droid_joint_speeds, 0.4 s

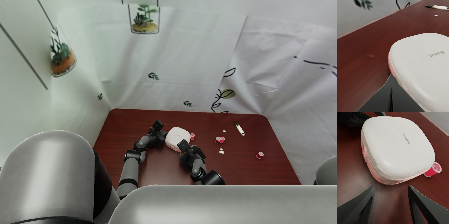R joints 29 20 -27 -112 -27 23 -3, 437 -25 26, 77 30 -57, 53 -78 32, 47. L joints 10 -1 8 -73 -22 -17 -55, 544 66 23, 56 -75 -35, -80 -59 -1, 0. Torso joints 699. Base. Camera 64 58 697, 69 0 -72, 0 -100 0

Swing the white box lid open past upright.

[-0.04, -0.05, -0.03, 0.00, 0.00, 0.05, -0.03, 0.47, 0.00, 0.00, 0.00, 0.00, 0.00, 0.00, 0.00, 1.00, 0.000, 0.000, 0.000, 0.000]
